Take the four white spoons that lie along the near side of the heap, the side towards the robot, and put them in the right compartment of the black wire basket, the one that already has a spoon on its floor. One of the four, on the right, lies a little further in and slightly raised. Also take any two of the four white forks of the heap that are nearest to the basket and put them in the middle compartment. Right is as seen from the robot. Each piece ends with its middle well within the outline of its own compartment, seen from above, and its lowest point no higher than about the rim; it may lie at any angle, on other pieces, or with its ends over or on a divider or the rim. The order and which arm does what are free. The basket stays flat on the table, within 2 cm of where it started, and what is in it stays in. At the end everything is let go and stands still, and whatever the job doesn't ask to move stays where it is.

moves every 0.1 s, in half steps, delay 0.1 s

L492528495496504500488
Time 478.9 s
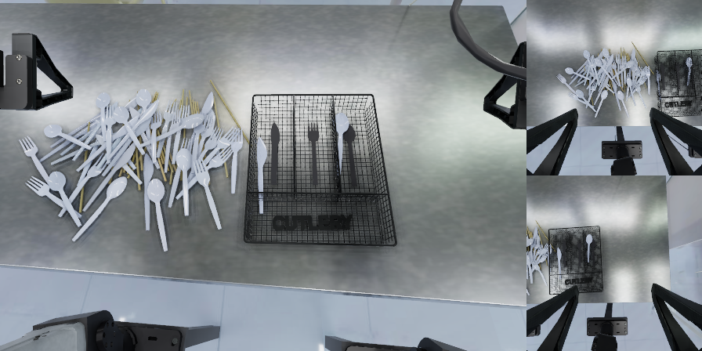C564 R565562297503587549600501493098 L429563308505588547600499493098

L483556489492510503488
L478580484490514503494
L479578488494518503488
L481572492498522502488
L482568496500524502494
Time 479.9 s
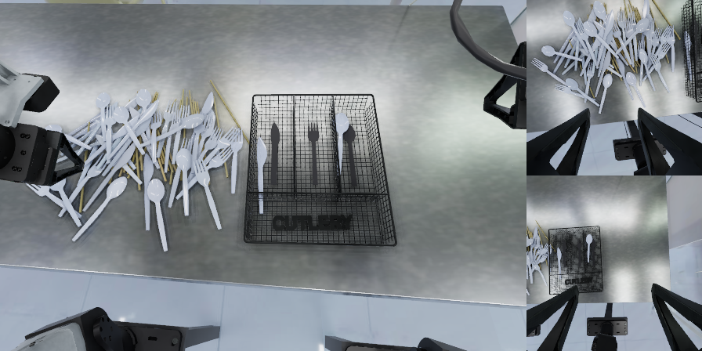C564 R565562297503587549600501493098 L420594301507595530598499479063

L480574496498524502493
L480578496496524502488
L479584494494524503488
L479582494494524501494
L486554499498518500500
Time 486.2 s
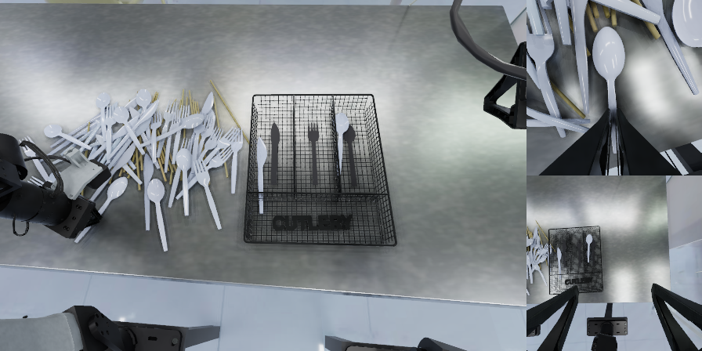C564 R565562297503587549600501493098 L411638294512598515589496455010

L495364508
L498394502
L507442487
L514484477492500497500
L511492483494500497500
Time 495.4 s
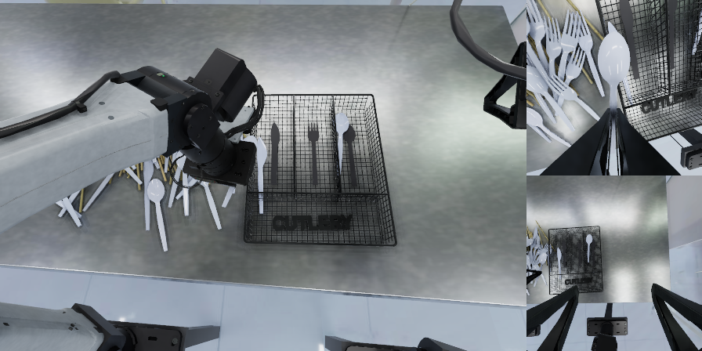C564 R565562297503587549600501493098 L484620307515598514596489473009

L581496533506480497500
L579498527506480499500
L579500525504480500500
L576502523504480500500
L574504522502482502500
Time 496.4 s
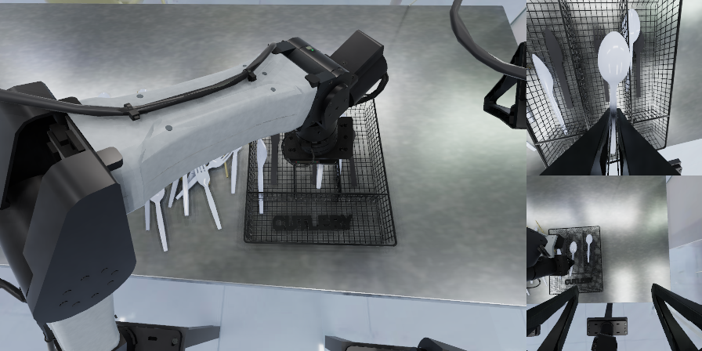C564 R565562297503587549600501493098 L522619314519597517598483488009

L570510520500484504500
L564524518500484504500
L556536515501486506500
L529536509501488508500
L509548509501492508500
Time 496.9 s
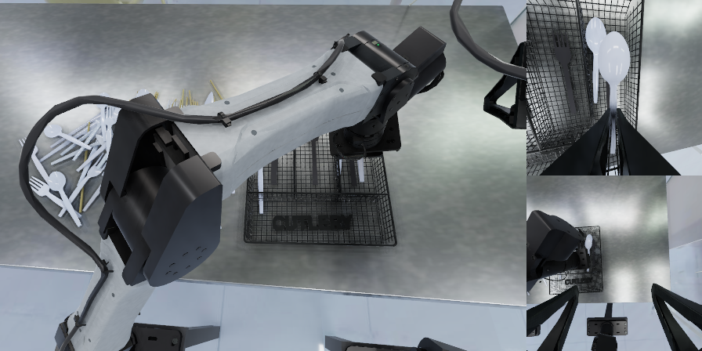C564 R565562297503587549600501493098 L539621317520596518598480495009

L495550508503494508500
L495550512505496506500
L495556512505496506500
L495548514505496506500
L495544514505496506500
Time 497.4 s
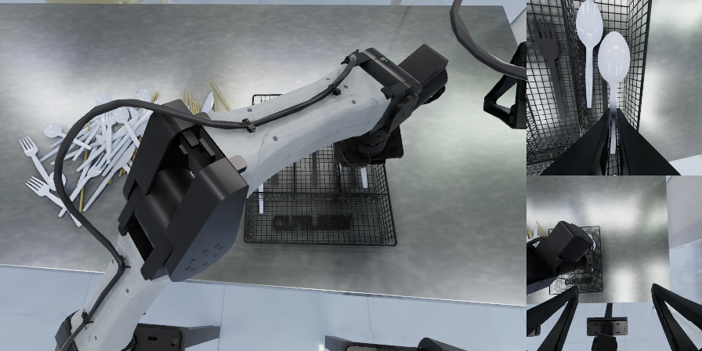C564 R565562297503587549600501493098 L541627317519597517598482497009

L495538512507498505500
L493540513507498505500
L491542511505498506500
L491542511505498506500
L491536511505498506500
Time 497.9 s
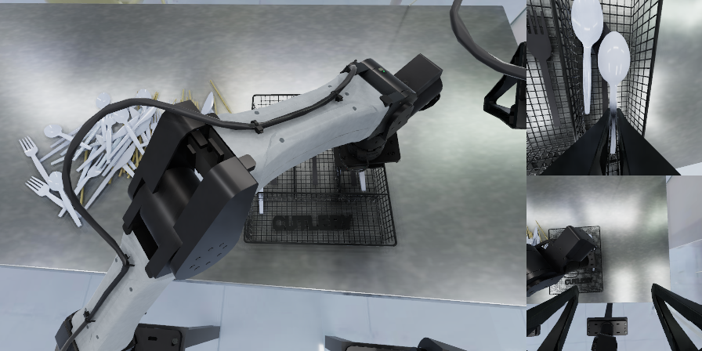C564 R565562297503587549600501493098 L541631317518597517598482497009

L491534511505498506500
L491530511505498506500
L491530509505498506514
L489530509505498506514
L489530507505498506509
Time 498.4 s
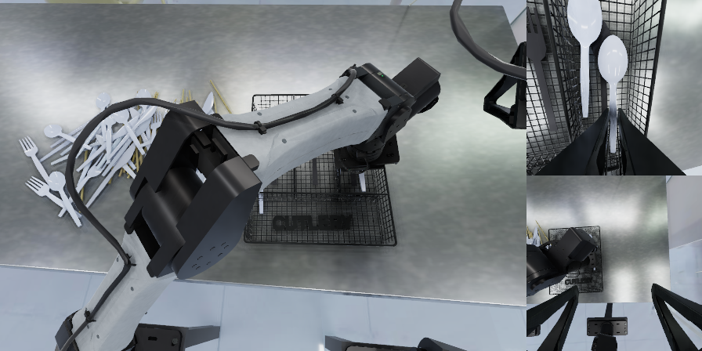C564 R565562297503587549600501493098 L542632317519597517598481497018

L489526509505498506500
L491522509505498506500
L491520509505498506500
L491520509505498506500
L491520507505498506500
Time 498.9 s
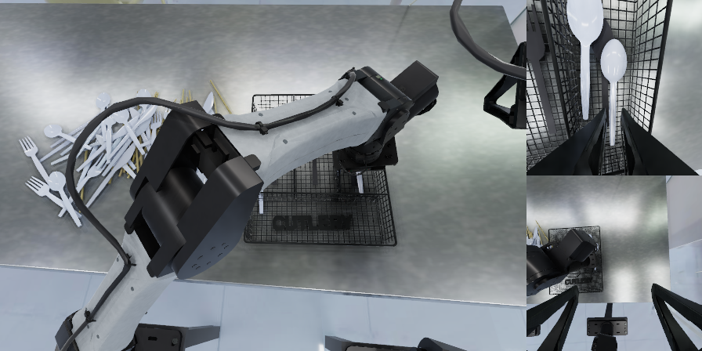C564 R565562297503587549600501493098 L541634318518597518598482497022

L492516505
L496508504
hold
hold
hold
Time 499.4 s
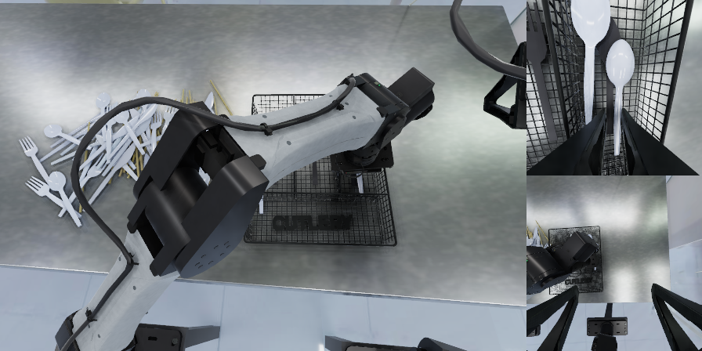C564 R565562297503587549600501493098 L540636318516597520599485498022

hold
L500452500
L500408500
L492386497
L477386492
L438422479496496504500
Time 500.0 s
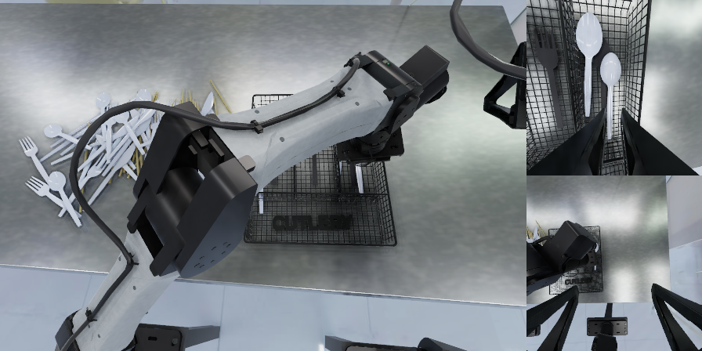C564 R565562297503587549600501493098 L542627320517596521598483498022

L413436474496492504500
L404442478500490500500
L405448488502486498500
L413456498505486493500
L417464495505486493500
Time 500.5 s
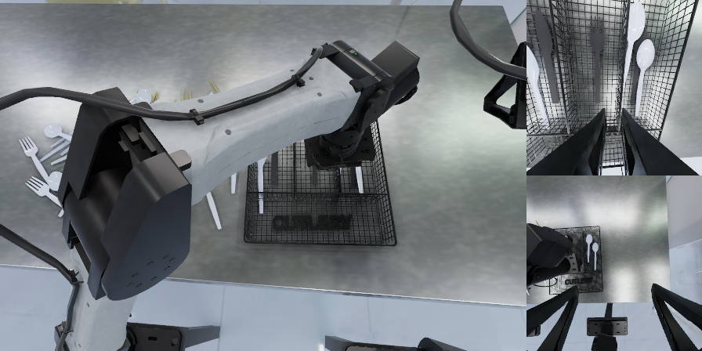C564 R565562297503587549600501493098 L524622313510598517599490503022

L417468493507486493500
L419468493507486493500
L419466495507486493500
L419468495508486495500
L417472495508486495500
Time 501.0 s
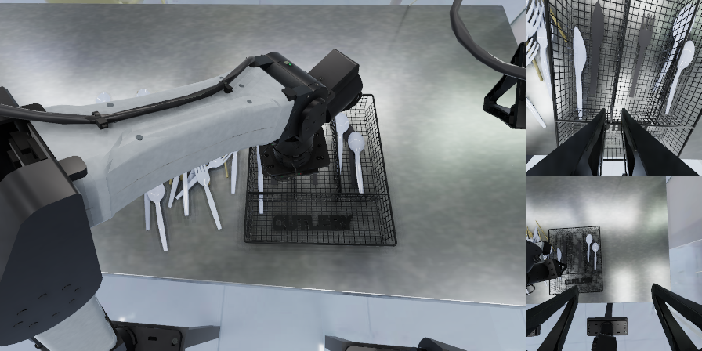C564 R565562297503587549600501493098 L506622310507598517599491512022

L415474491508486497500
L413476490506488497500
L413476490506488497500
L413478490506488497500
L413482488506490497500
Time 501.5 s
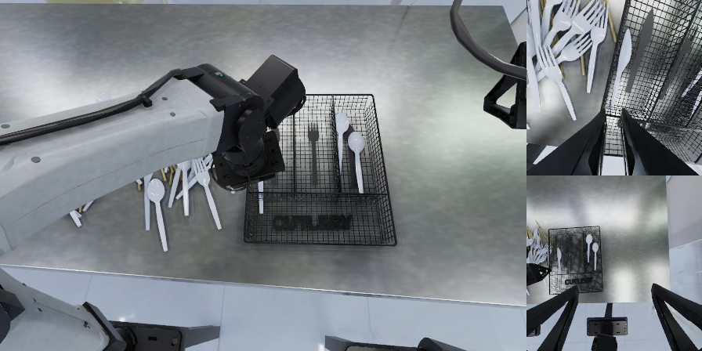C564 R565562297503587549600501493098 L488621307504598518597492523022

L413486488506492499500
L413488488504492500500
L415490487504492500500
L414492485504492500500
L414494483504494502500
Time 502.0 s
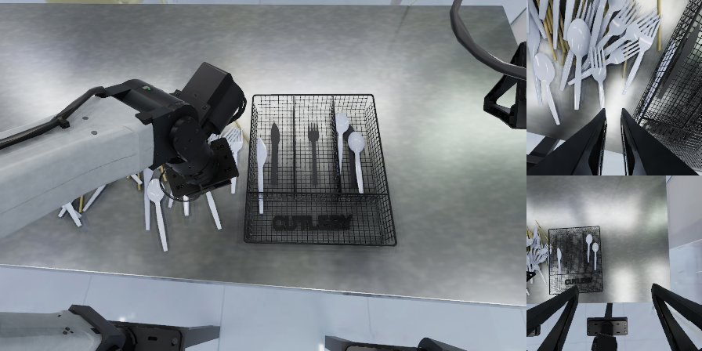C564 R565562297503587549600501493098 L470622304500598518594494533022

L414496483504494502500
L414496483504494502500
L414498483504494502500
L416498483504496502500
L418498483504496502500
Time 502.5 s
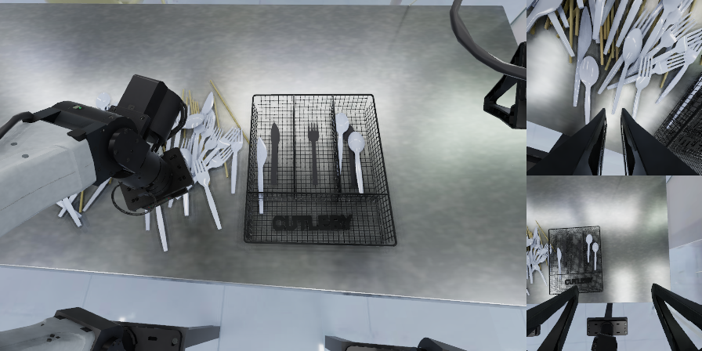C564 R565562297503587549600501493098 L451624301496598517591496542022

L418498483504498500500
L418500483504498500500
L420500483504498500500
L424502483502500500500
L426502482504500500500
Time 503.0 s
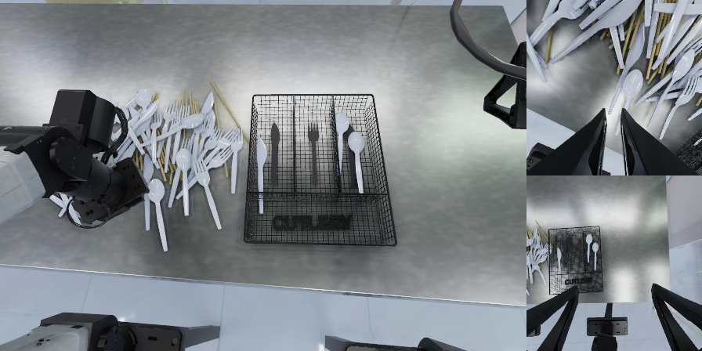C564 R565562297503587549600501493098 L432626297492598516586498551022

L424502485504500500500
L424502485504500500500
L429500488506502499500
L437500492506502499500
L449502492504504500500
